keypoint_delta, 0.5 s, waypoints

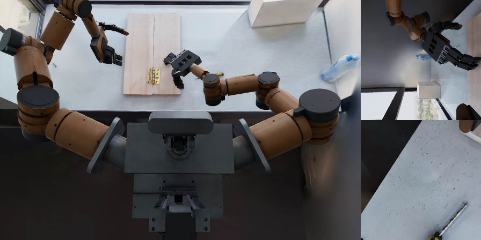R 20 1222 539, 16 89 -42, -5 -41 -91, 150, tips -94 -45 167, -184 -203 103, -163 -227 96, -37 -90 43, -19 -109 35. L -283 1092 680, 97 17 17, -1 75 -66, 151, tips -94 46 167, -184 208 113, -162 233 107, -37 91 42, -19 109 35. Camera 1267, 1 97 23, 100 -1 0

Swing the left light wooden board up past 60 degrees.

R500501500t500500500i500500500m500500500r500500499l500500499 L495513500500499500499499500t500500500i500500499r500500500l500500500
